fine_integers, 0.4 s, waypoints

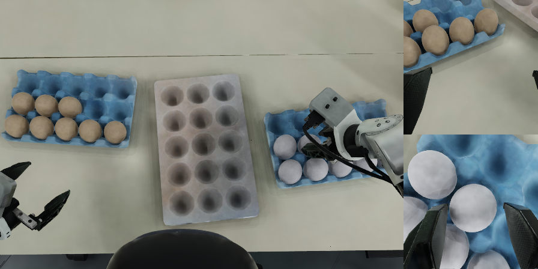R 304 -206 51, 28 37 -89, 66 -74 -10, 44. L 213 254 101, 73 -48 -47, -54 -84 1, 81. Camera 65 -3 725, 35 0 -94, 1 -100 0
30406,-20609,5056,-26490,-9773,-5821,4434,21306,25389,10132,23664,-6914,14070,8123

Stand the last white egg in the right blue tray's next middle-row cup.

30306,-20494,8433,-25618,-10657,-6096,4286,21329,25361,10111,23626,-6940,14075,8166
